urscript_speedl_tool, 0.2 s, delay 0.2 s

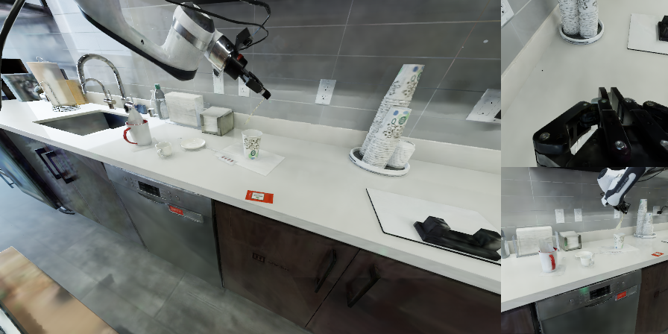R 63 87 639, 81 59 -3, -8 5 -100, 11. Camera 359, 2 53 85, 100 -4 0

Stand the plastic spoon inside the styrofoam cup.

speedl(in_tool([-0.013, -0.015, -0.037, -0.05, 0.46, -0.07]), a=5)
rq_move(255)
